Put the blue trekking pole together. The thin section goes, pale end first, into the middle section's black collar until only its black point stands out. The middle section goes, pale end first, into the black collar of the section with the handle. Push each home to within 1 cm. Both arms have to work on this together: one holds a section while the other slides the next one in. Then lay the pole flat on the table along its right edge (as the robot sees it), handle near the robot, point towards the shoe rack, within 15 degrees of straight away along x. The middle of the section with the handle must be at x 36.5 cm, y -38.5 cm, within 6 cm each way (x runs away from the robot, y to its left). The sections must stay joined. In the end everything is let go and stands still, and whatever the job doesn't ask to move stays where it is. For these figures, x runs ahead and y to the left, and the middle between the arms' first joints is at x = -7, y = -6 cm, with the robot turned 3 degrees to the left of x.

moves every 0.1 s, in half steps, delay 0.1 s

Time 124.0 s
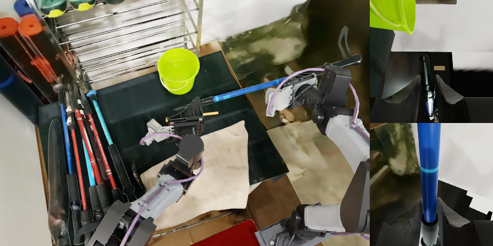C565 R582686375463552577484415550019 L508684352486501599499400501020

R488500499500494503490 L507498501
R488500499500494503490 L507498501
R488500499500494503490 L506498499
R488500499500494503490 L506498499
R488500499500494503490 L506498499
R488500499500494503490 L506498499
R488500499502494501490 L506498499
R488500499502494501490 L501498498500502500529
R490502497 L498500496500502500529
R492504497 L498502480500502500527
R511508499496508502490 L494514465495502503505
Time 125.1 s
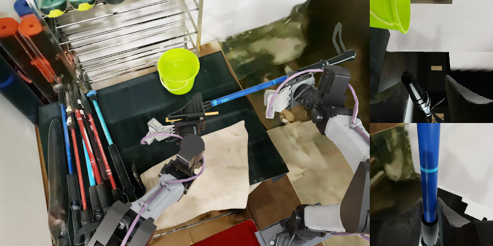C565 R578685375457550575481414547019 L509681353486499599497400498048

R523510500494514501490 L487518439492500504510
R527510501494516501490 L477514416491498505508
R527510501493518499490 L472496412493498502505
R530512501493520499490 L448480424490494500500
R532510502490522500490 L424478435484492500500
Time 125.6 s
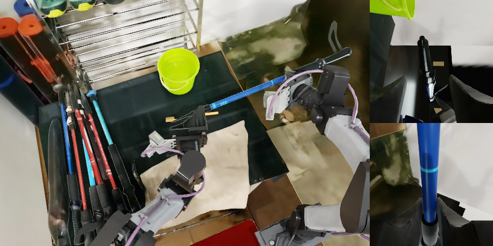C565 R577685374454550574480413546019 L511683341490501599498400501058

R532508502490524500490 L406478441482490501500
R535504504487532500490 L400476447481490498500
R539498508488538499490 L391480455480488497500
R543492511486544499490 L387484459480488497500
R547482514491540498490 L415496469485492496500
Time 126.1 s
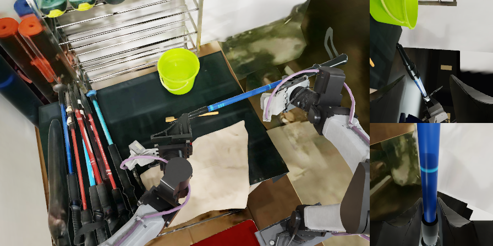C565 R576688372456555571481417553019 L498674331486512598498401511058

R549474518491546498490 L422500467485494496500
R552472518488550499490 L418510459478496498500
R550474517487554497490 L408506456476494499500
R555474518484560498490 L416494462484494495500
R559478516480566497490 L430498466488496496500
